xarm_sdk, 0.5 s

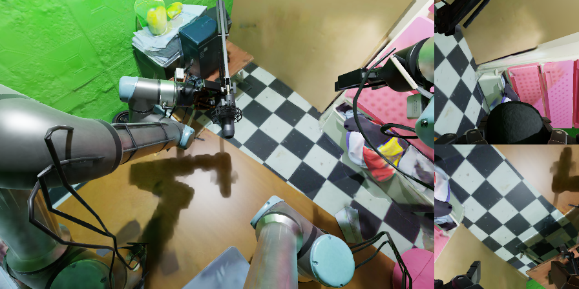R 375 -365 572, 49 -1 -87, 0 100 -1, 87. L 502 -83 385, 4 -97 -26, -12 -26 96, 64. Camera 75 8 928, 43 -8 -90, -9 -99 4
right.set_servo_cartesian([375.2, -365.3, 572.0, -179.1, 29.1, -179.8])
right.set_gripper_position(847)
left.set_servo_cartesian([502.3, -82.8, 385.0, 105.1, -7.0, 0.5])
left.set_gripper_position(624)

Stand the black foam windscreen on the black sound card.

left.set_servo_cartesian([542.5, -82.2, 389.7, 105.2, -7.0, 0.5])
left.set_gripper_position(237)
